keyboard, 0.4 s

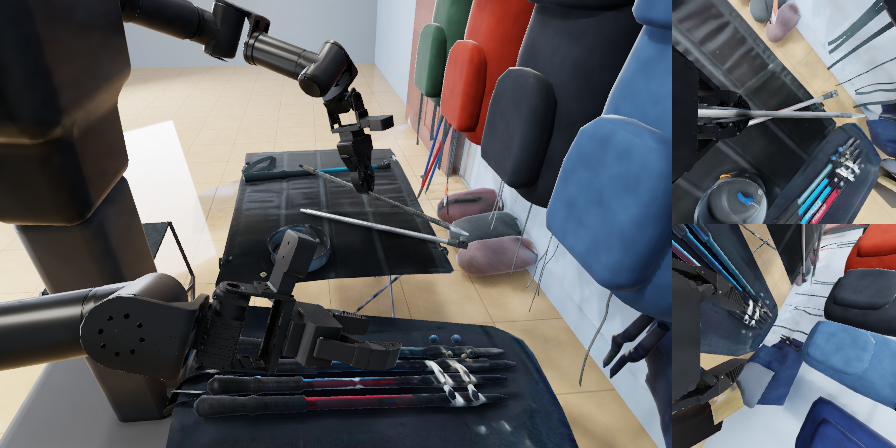R 70 461 388, 87 43 26, 42 -35 -84, 82. L 79 525 953, 25 94 -23, -66 0 -75, 12. Camera 627, 0 56 83, 100 0 0

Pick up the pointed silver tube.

R> r1 w18 k6 q2 l5 x5 L> a17 r18 s39 e5 x12
